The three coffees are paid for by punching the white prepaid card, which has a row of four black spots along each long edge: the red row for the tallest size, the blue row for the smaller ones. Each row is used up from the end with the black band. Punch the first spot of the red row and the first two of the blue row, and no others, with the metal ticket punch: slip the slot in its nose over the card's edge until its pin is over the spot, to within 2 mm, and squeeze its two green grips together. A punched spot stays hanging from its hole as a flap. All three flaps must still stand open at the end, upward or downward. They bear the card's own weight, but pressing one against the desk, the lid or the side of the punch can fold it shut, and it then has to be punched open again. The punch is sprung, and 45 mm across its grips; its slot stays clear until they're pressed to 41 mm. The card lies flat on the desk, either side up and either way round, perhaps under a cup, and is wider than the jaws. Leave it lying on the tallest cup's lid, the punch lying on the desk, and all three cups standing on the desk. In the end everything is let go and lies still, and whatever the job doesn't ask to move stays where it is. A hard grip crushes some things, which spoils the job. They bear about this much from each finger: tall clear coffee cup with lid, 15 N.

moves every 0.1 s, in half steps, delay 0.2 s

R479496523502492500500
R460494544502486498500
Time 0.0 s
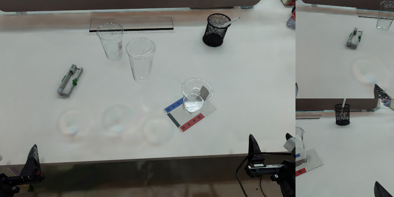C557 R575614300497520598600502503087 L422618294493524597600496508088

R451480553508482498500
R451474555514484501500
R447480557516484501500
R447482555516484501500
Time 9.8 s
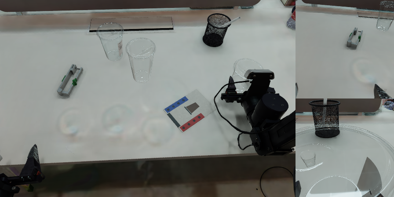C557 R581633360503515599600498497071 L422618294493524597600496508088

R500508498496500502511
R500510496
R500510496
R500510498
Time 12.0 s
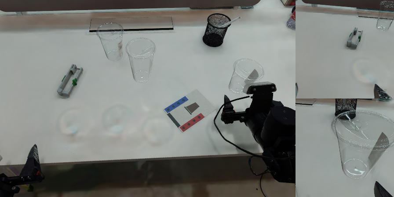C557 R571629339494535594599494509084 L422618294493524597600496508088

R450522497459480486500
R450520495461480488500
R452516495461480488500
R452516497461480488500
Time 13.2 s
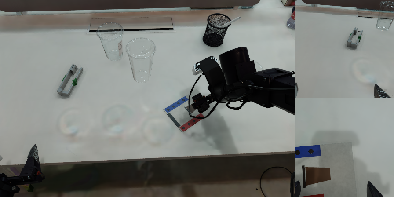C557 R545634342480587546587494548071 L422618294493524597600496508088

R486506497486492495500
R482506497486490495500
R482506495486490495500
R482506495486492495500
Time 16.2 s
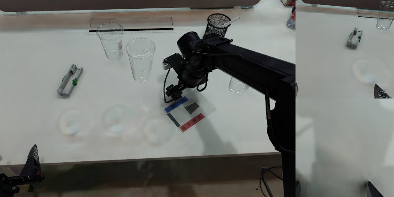C557 R530647354486597520582500558071 L422618294493524597600496508088

R528508465496502496500
R532508458492502496500
R534508458490502493500
R534508458490504493500
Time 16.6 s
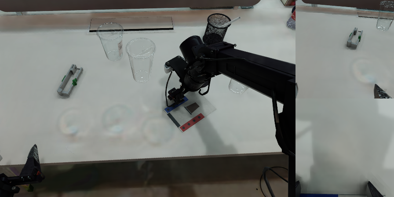C557 R532647350485596522581499558071 L422618294493524597600496508088

R534508456488504491500
R534508456488502491500
R534510456486504491500
R536508456486506491500
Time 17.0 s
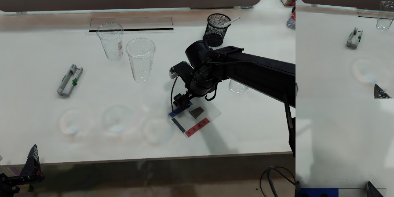C557 R535647345487597519581499558071 L422618294493524597600496508088

R540508456486520491500
R542508456486532493500
R542508458488538493500
R542510458488538493500
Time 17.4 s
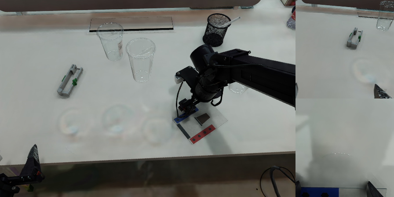C557 R541647338491599515586500551071 L422618294493524597600496508088

R538508458490538495500
R538508456492538498500
R535510454492538498500
R532510456494540498500
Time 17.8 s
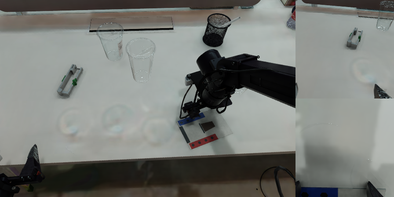C557 R546647332495599513595500531071 L422618294493524597600496508088

R529510453494540498500
R529510452492538498500
R527510449492538498500
R525510447492538498500
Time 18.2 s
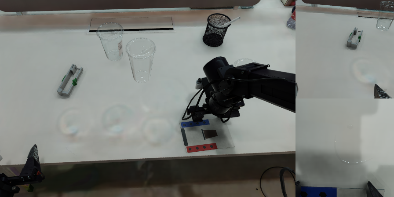C557 R550647327498599514600501510070 L422618294493524597600496508088

R521510445492540498500
R517510445492540498500
R513510445494534498500
R509510444494530500500
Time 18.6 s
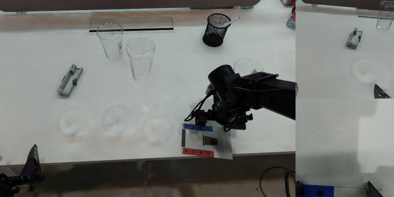C557 R553647320501599513599501487070 L422618294493524597600496508088

R506510460492520500500
R505510476492510500500
R507490488492504500500
R508472496492504498500
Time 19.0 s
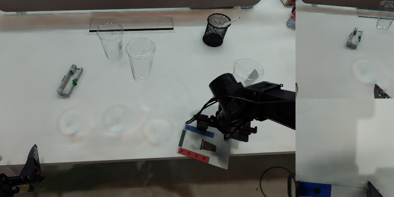C557 R554647315503599514597501475070 L422618294493524597600496508088

R512456509
R513452515
R512470507
R508488498
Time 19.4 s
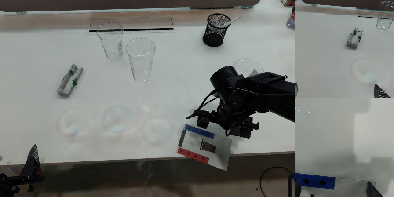C557 R554641316502599510597500474070 L422618294493524597600496508088

R508500494
R506500496
R506500498
R506498498
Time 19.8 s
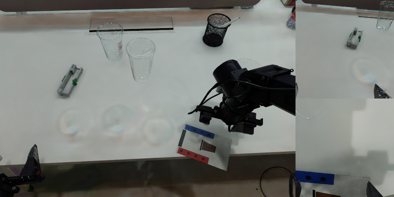C557 R555639317503600510596500474070 L422618294493524597600496508088

R506500498
R504500498
hold
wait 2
R502500500500452496464 L503500520494502502478
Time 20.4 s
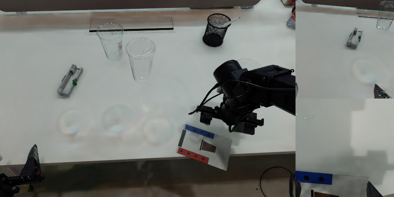C557 R555639317504599510596499474070 L422618294493524597600496508088

R500500500499406490464 L506502538490506501478
R498500502499378486478 L505486552494506502489
R498500502499372486495 L507472556500508504500
R496500502499370486500 L507474556498508504500
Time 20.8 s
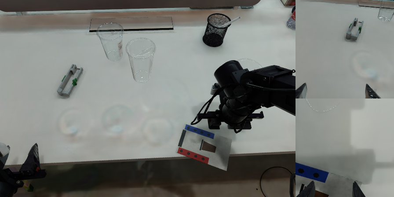C557 R556639316504599510598495518036 L423622299495534594600496506067

R496500502499368486500 L509480557496510504500
R496500502499368486500 L509484557494510504500
R496500502499368486500 L509486555492510504500
R496500502499368486500 L509488555492508504500
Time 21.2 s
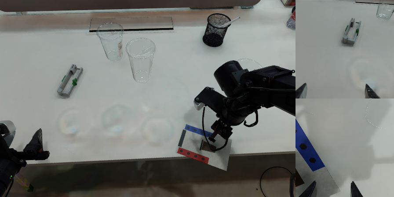C557 R556639316503599511554489584035 L424621309500541591600498501067

R494500502499368486500 L509492553492508504500
R494500502499368486500 L509496553490510503500
R494500500497368486500 L509496553490510503500
R501500490512412501500 L509502551488510503500
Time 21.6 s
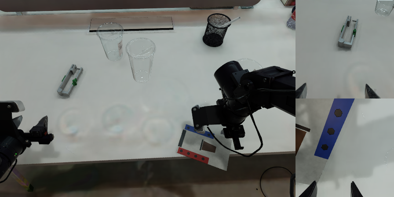C557 R556639315502599511485489598035 L425621317503548588600499497067

R507500478523456517500 L509504551488508503500
R507496478528480530500 L509506549488508503500
R505492482530484532500 L509508549488510503500
R503490482530486534500 L509508549486510503500
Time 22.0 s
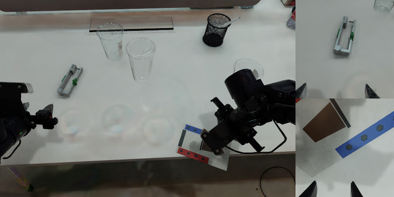C557 R559639311491597521442478578035 L427622329506555583600501492067

R501488482532486534500 L509508549486510503500
R501488482532486534500 L509510547486508501500
R503488482532486532500 L512514545486508501500
R503490482532486532500 L512514545488510501500
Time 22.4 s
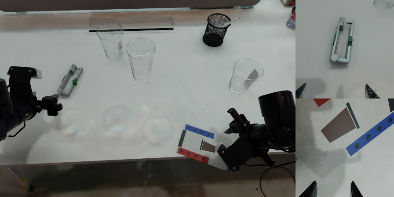C557 R561638306473590535443456569035 L428624337509562578599501488067

R501492480532484534500 L510514545488510503500
R501496478532484534500 L509512547486510503500
R501498478532484534500 L510512545486510503500
R501502480532484530500 L510514539488508501500
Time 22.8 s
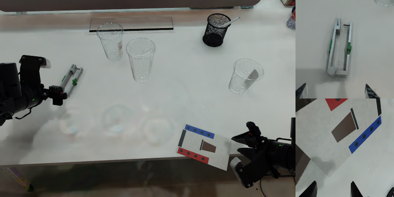C557 R564638300453572550452431554035 L429628347512569571598501482067

R501504484531484526500 L508512533488508501500
R499504488527486522500 L506508528490506501500
R494496496519490515500 L505502514494504500500
R494496496515492513500 L505502510496504500500
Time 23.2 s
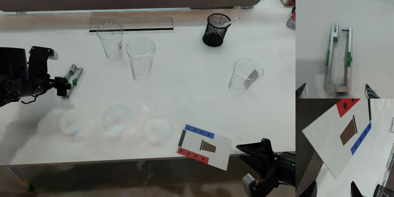C557 R566641297441557557461418542035 L430630354514574566598501479067

R498500494513492513500 L505500514496504500500
R499504490513492513500 L505502516496504502500
R496502492513492513500 L507502512496504502500
R496500492513494513500 L505500512496504500500
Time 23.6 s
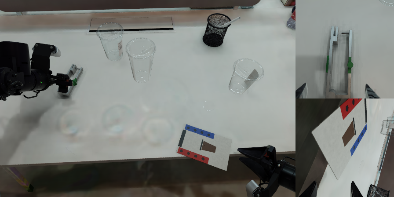C557 R566642295435548559465412534035 L430631357515576563597500477067

R496500492513494513500 L503500514496504500500
R496498494511494513500 L503500510
R494494498510496509500 L504498504
R494492500508498506500 L502496502
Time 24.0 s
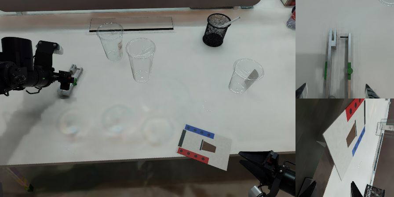C557 R567644294432542560469409529035 L431632359515578561597500476067

R494492500504498506500 L502494502
R494492500502498506500 L502496500
R494492500502498506500 L502496500
R494492500502498506500 L502496500
